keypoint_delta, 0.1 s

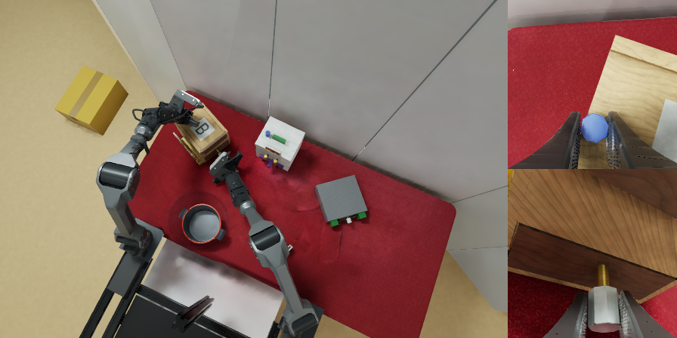R -144 1251 414, -36 42 83, 66 -51 54, 19. L -266 1149 552, 27 84 46, 86 0 -51, 16. Camera 1290, -1 96 27, 100 1 0

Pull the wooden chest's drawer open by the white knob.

R503498498508493507490507493 L500502500511500493488500507
